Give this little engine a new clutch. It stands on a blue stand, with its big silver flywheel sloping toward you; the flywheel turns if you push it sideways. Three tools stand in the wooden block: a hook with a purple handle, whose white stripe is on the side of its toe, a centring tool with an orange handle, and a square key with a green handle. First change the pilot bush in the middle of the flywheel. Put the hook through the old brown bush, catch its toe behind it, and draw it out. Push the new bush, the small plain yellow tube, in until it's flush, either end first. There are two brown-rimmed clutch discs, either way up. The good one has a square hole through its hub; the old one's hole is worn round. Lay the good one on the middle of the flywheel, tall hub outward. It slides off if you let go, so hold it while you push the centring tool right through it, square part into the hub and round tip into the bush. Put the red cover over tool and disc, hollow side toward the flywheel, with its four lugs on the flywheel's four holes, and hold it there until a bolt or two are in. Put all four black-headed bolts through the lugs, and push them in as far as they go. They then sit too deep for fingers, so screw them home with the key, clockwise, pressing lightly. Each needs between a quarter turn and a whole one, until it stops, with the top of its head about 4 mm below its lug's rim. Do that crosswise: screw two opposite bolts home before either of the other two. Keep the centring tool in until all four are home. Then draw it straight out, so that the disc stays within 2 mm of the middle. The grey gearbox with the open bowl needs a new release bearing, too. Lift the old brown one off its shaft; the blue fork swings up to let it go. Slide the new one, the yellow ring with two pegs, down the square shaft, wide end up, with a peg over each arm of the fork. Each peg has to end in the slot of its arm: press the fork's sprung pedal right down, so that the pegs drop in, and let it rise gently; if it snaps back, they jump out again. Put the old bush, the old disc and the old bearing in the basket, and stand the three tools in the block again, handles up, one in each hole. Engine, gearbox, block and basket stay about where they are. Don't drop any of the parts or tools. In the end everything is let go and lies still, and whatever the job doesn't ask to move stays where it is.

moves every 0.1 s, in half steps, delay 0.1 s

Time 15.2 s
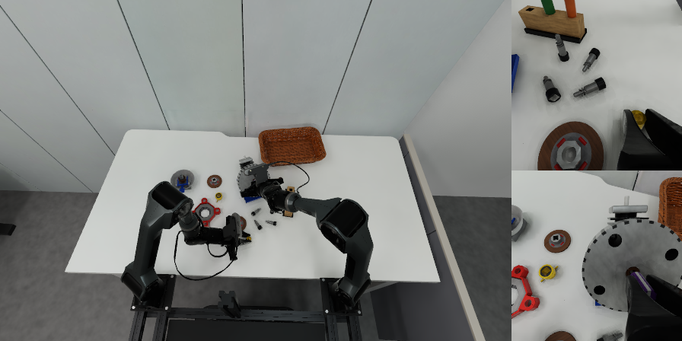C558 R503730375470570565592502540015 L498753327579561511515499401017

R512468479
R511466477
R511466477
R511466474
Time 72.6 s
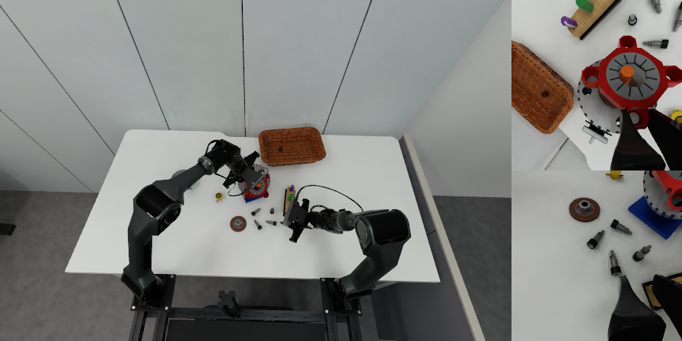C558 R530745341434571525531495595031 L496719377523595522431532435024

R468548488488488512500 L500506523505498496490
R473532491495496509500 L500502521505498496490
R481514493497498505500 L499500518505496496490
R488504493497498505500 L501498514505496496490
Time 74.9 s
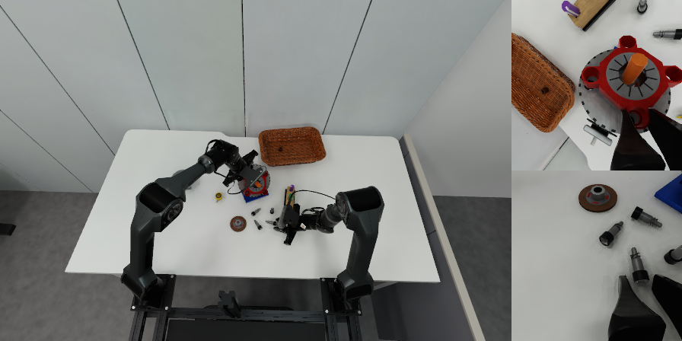C558 R524756340430569518528502596031 L495723381524594523433533434024

R499498506 L500498512
R499498506 L503498511
R499498506 L502496508
R499498506 L503496506
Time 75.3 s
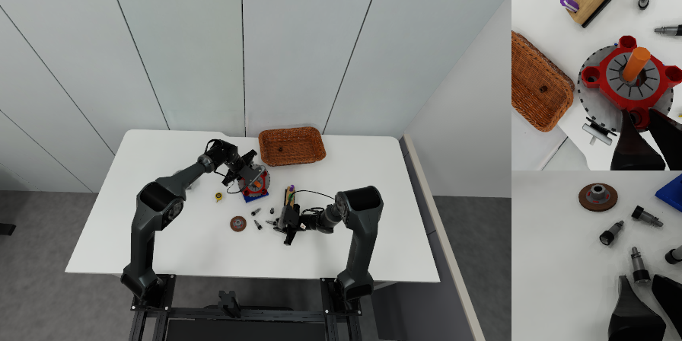C558 R524756340430569519527502596031 L494724381524594523433533434024

R499498506 L503494506
R498498503 L503494506
L503496506
L502496504
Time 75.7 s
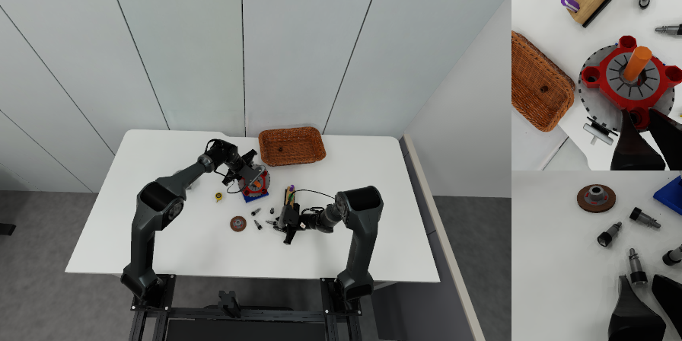C558 R524756341430569519527501596031 L495723382525594523433534434024

hold
hold
hold
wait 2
R500500500500500500469
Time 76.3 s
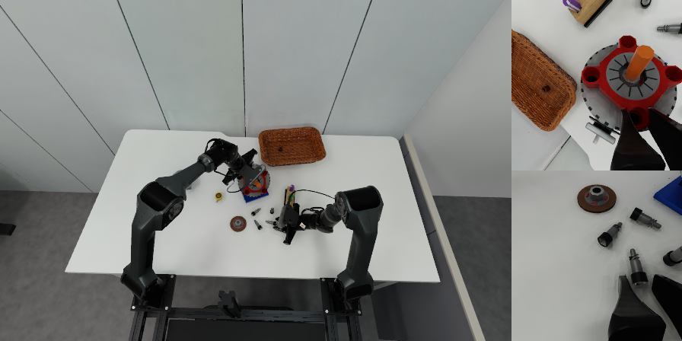C558 R524756341430569519527501596031 L495723382525594524432534435024

R500500500500500500469
R500500500500500500484
R500500500500500500484
R500500500500500500484
R502470504
R504440505498500499490
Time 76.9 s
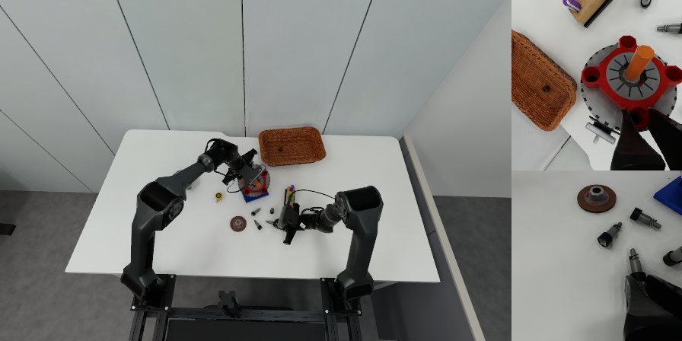C558 R524756341430569519528501596017 L495723382525594524432534435024

R498426511499522497490
R492430514502542497490
R493440517498560499490
R500448516494568503490
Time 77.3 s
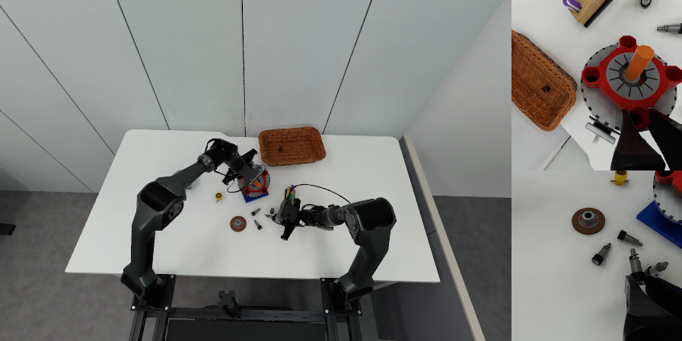C558 R521744344434569532543499590017 L495723382525594524432534435024

R506456517487568506490
R510462515483566509490
R514468513477566512490
R512468514472564516490
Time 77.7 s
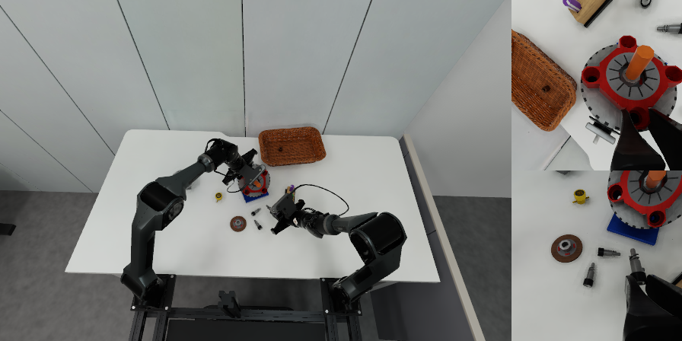C558 R522737347448570549573507568017 L495723382525594524432534435024

R510468518466562522490
R508470518464560525490
R505472515460554528490
R502474513457550530490
